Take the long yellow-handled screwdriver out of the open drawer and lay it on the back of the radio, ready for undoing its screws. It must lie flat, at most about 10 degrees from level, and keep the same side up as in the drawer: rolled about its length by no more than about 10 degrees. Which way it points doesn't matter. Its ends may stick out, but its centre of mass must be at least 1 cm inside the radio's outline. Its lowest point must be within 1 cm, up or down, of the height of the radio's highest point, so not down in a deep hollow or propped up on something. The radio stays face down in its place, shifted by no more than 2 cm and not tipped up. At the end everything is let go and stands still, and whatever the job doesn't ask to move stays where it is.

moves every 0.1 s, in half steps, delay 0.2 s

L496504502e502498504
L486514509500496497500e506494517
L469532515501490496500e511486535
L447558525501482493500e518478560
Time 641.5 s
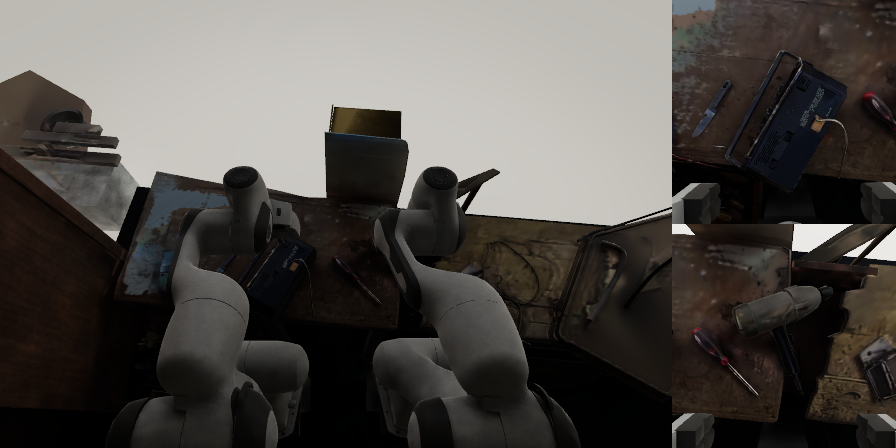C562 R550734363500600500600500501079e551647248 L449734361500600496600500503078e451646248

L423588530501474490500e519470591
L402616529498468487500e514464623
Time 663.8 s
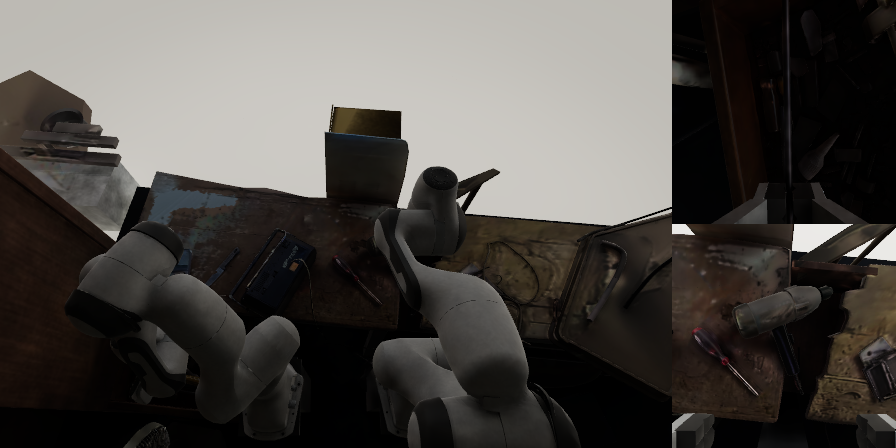C562 R550734363500600500600500501078e551647248 L370809285501598480521519596003e407659310

L494500500
L496504496
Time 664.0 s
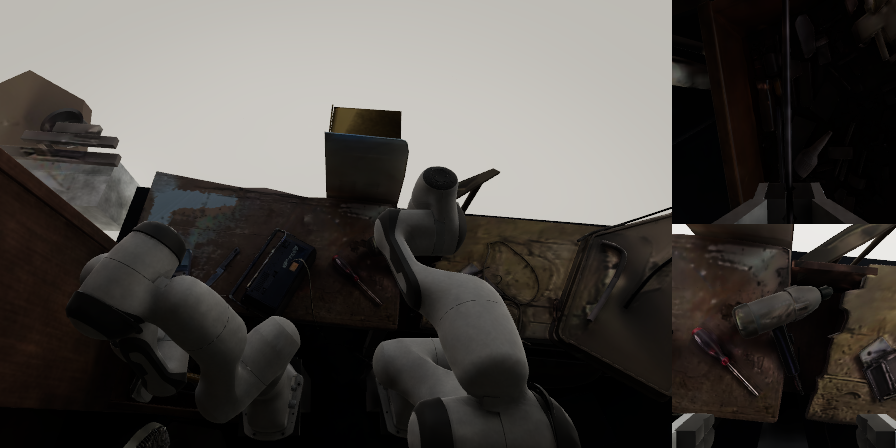C562 R550734363500600500600500501078e551647248 L370808286501598482521517596003e409658308

L496506496
L497506497
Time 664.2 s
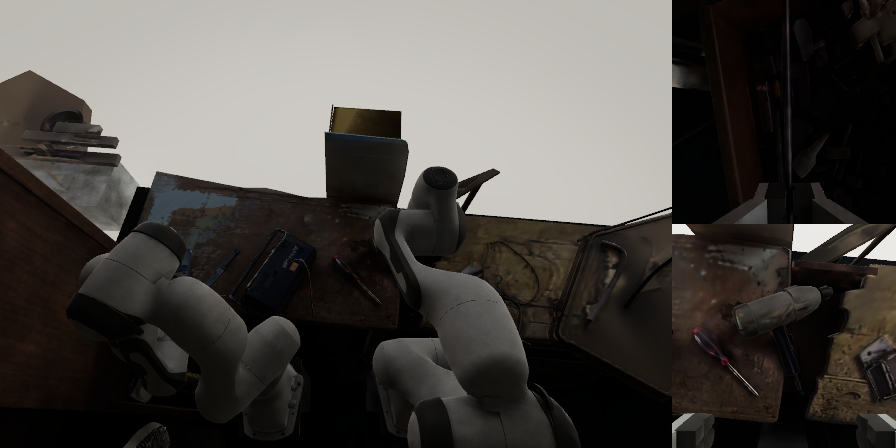C562 R550734363500600500600500501078e551647248 L370807286500598482521517596003e409657308

L497506497
L497506497
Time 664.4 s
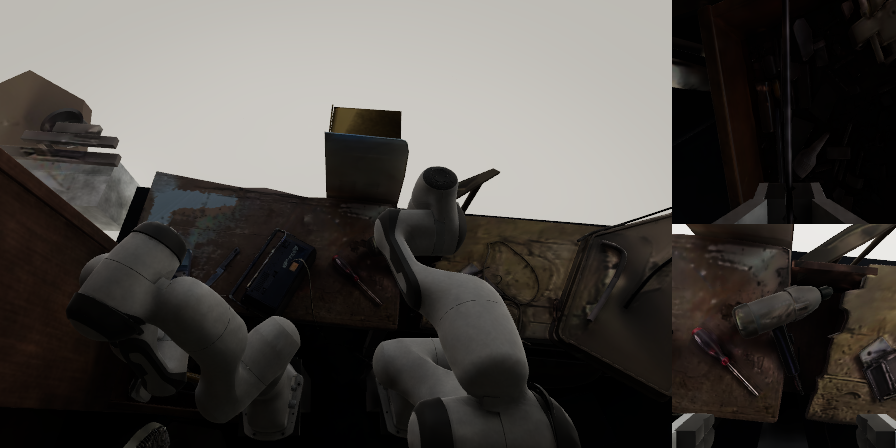C562 R550734363500600500600500501078e551647248 L370807286501598482521517596003e409657308

L497506497
L497506497
L497506497
L497506497
L497506497
L497506497
L497506497
L496504499
L493502499
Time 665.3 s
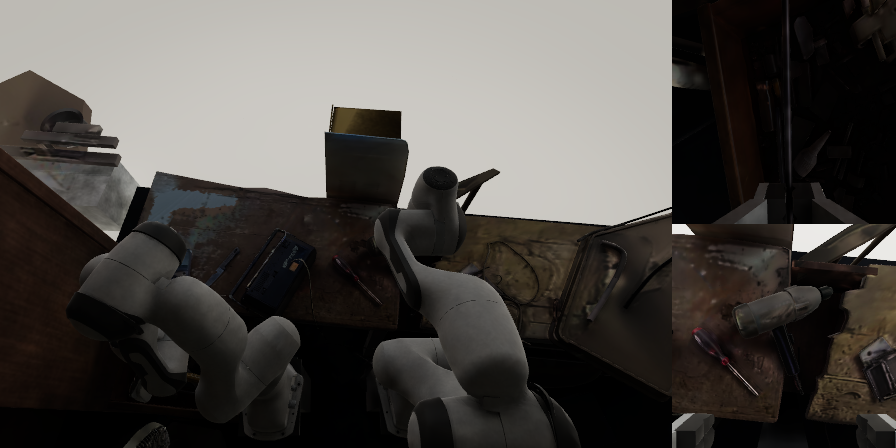C562 R550734363500600500600500501078e551647248 L370808286501598482521518596003e409658308

L493502502
L494500500
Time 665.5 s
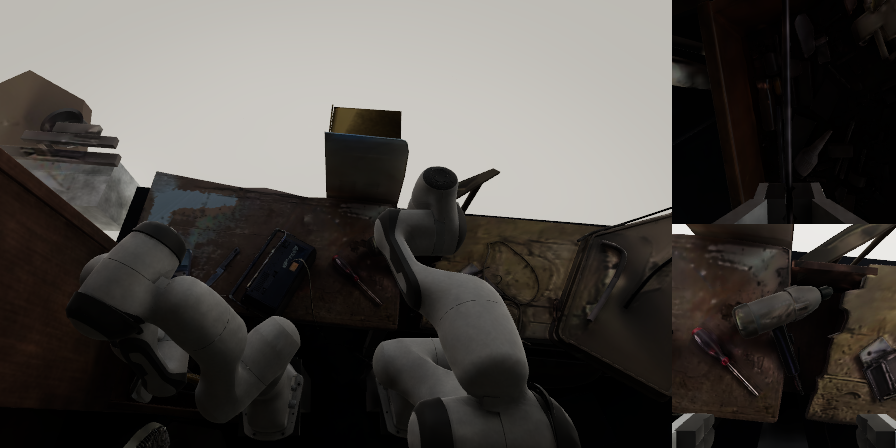C562 R550734363500600500600500501078e551647248 L370808286501598481521518596003e409658309

hold
hold
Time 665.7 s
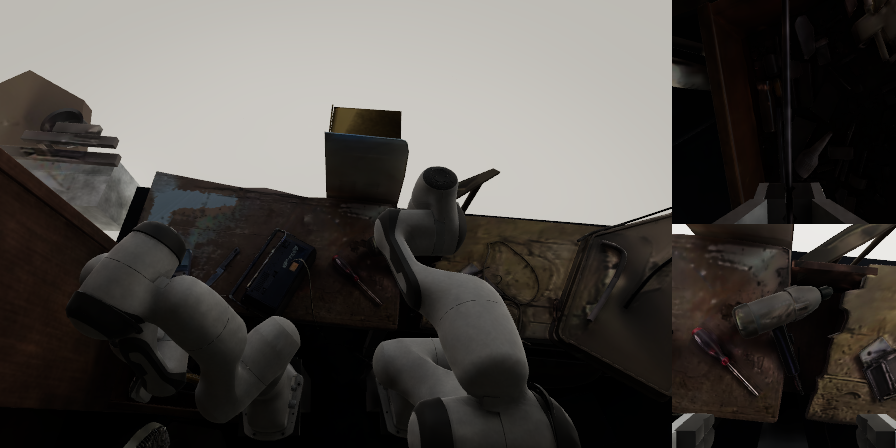C562 R550734363500600500600500501078e551647248 L370808286501598481522518596003e408658309

hold
hold
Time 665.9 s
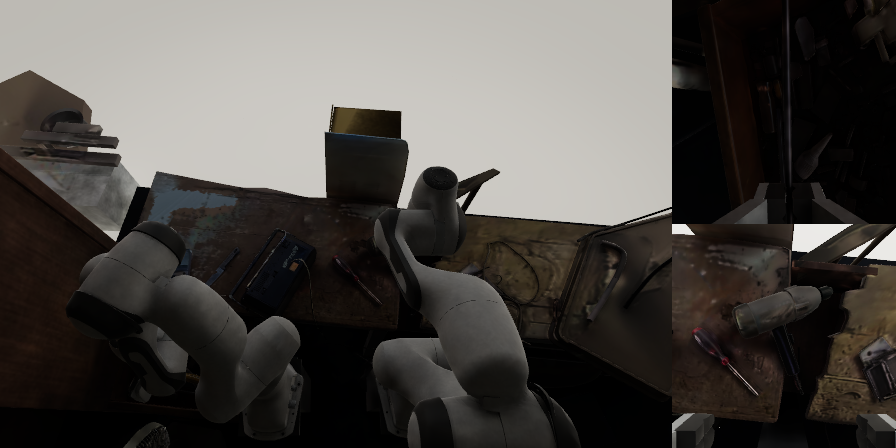C562 R550734363500600500600500501078e551647248 L369808286500598481522518596003e408658309

L502496518504504498497e508494497
L508486570511514494497e526478489
L524466642522530488497e557456477
L549436718529548481497e596432455
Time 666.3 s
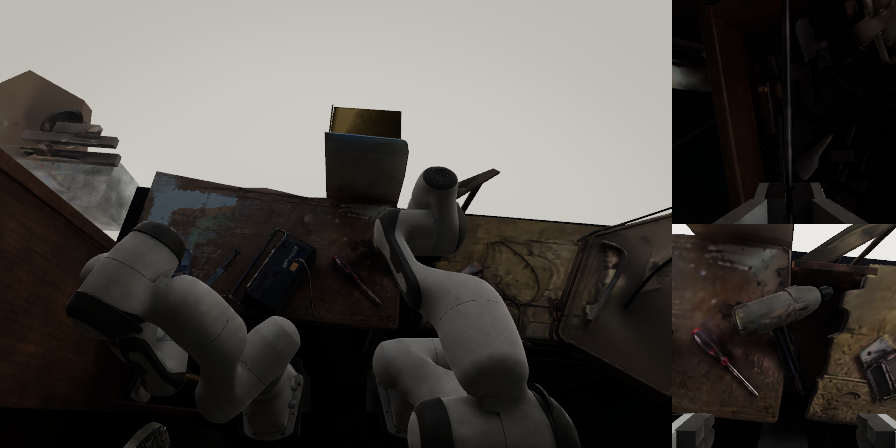C562 R550734363500600500600500501078e551647248 L369808287500598482523518596003e409658309

L546432685525538485497e592434454
L573396701525548485497e619420428
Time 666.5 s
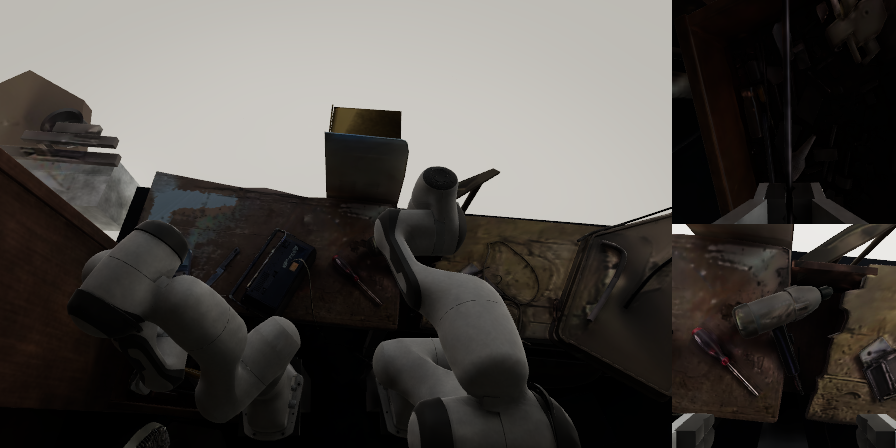C562 R550734363500600500600500501078e551647248 L371808299503599486534512593003e412656309

L602366696519562488497e639416400
L590386644512550490497e615430408
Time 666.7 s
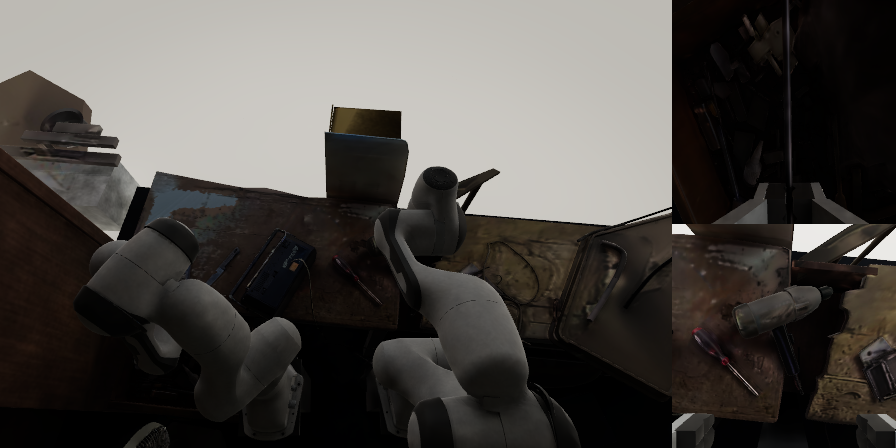C562 R550734363500600500600500501078e551647248 L373805311504599490542507590003e416654308

L611364636507556495497e632434385
L621352607497564506497e639444367
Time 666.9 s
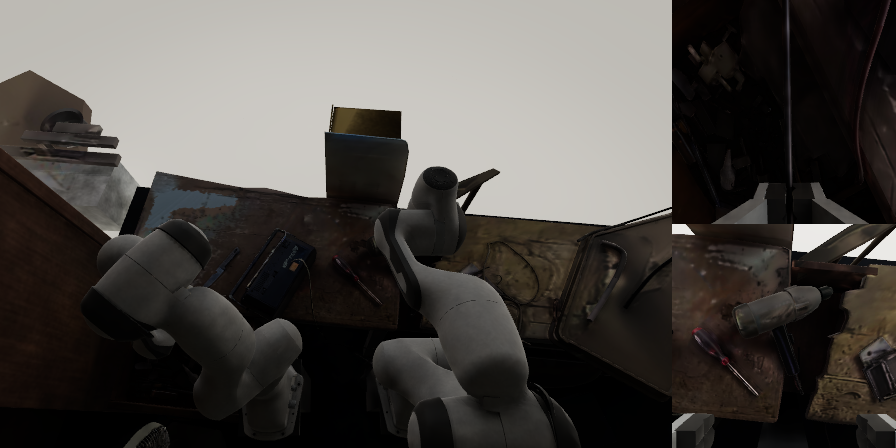C562 R550734363500600500600500501078e551647248 L380796330507600494559501581003e425648304

L629344587491570516497e647452350
L620344559487564526497e646466343
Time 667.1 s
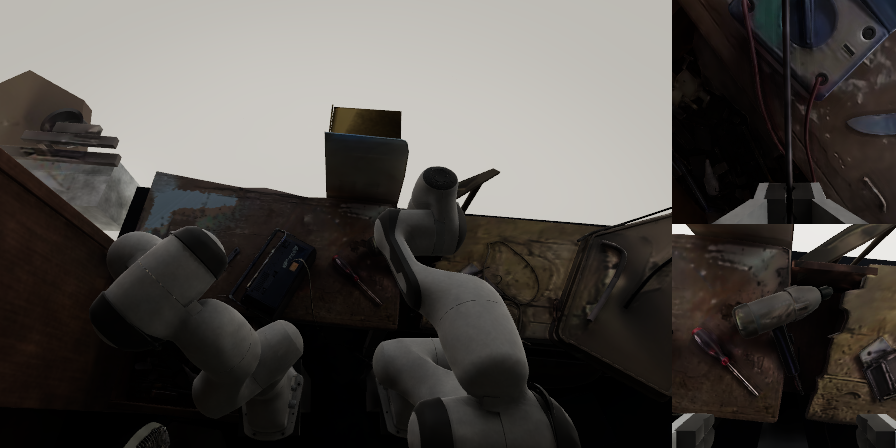C562 R550734363500600500600500501078e551647248 L386788340507600494570500571003e433644298

L594362525487552532497e629480349
L563396493490536529497e597490375
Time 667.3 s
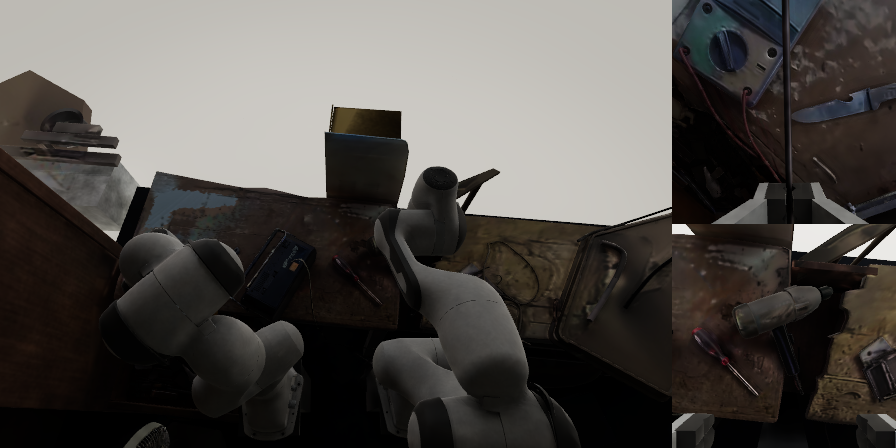C562 R550734363500600500600500501078e551647248 L395778349501599490582505557003e441642291

L534436475494518521497e566498408
L517468467496508513497
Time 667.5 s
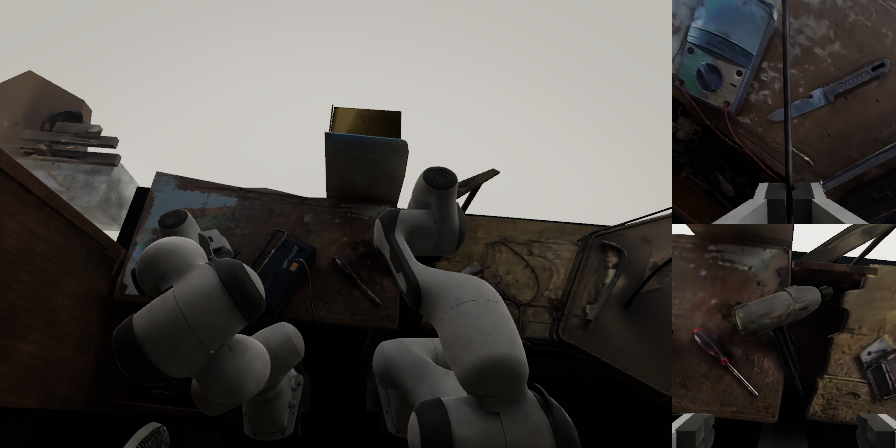C562 R550734363500600500600500501078e551647248 L401769353493599488588512546003e448640284

L509486467495502509497
L506490470496500507497
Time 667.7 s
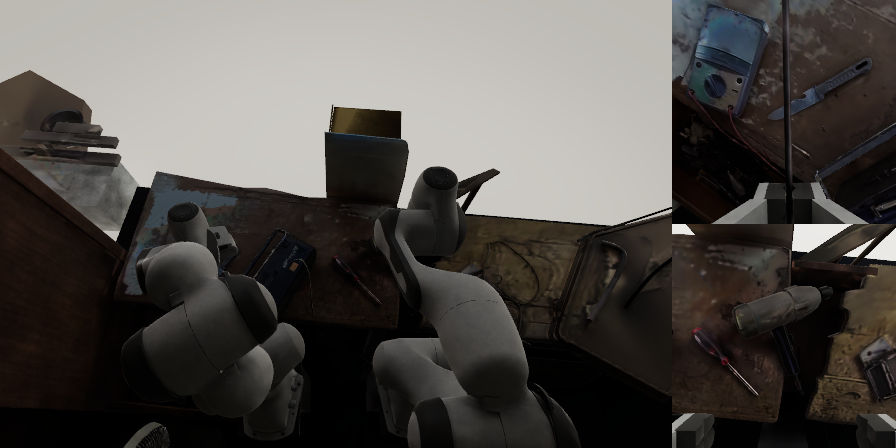C562 R550734363500600500600500501078e551647248 L402766352490599488589514544003e451640280

L505490472496500507497
L503488473496500507497
